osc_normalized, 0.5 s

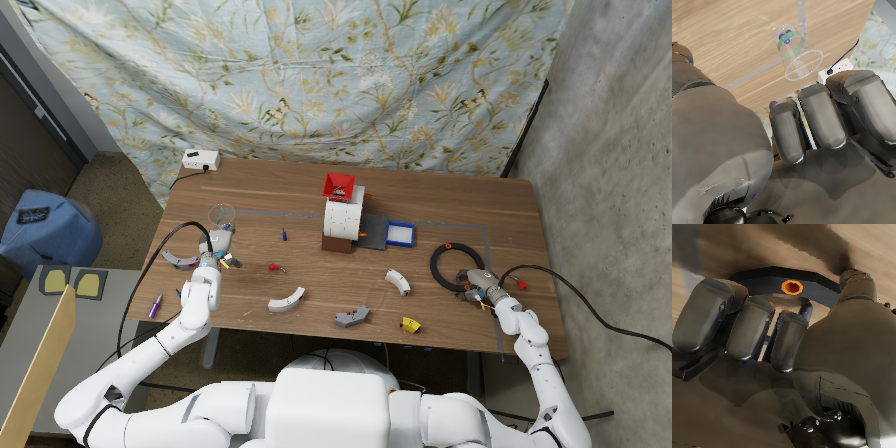R 496 -409 12, 7 25 -96, -99 15 -4, 42, tips -40 -147 235, -36 -199 236, -9 -152 134, 12 -153 130, 32 -157 124. L 497 356 191, 24 10 -97, 90 36 26, 95, tips -66 118 226, -70 232 225, -23 155 128, -2 156 126, 18 164 119. Camera -106 5 1329, 54 2 -84, 6 -100 1

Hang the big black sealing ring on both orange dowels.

[0.006, -0.004, 0.006, 0.000, 0.000, 0.000, 0.15, 0.000, 0.000, 0.000, 0.000, 0.000, 0.000, 0.000, 0.000, 0.000, 0.000, 0.000, 0.000, 0.000, 0.000, 0.000, 0.000, 0.000, 0.000, 0.000, 0.000, 0.000, -1.00, 0.000, 0.000, 0.000, 0.000, 0.000, 0.000, 0.000, 0.000, 0.000, 0.000, 0.000, 0.000, 0.000, 0.000, 0.000]
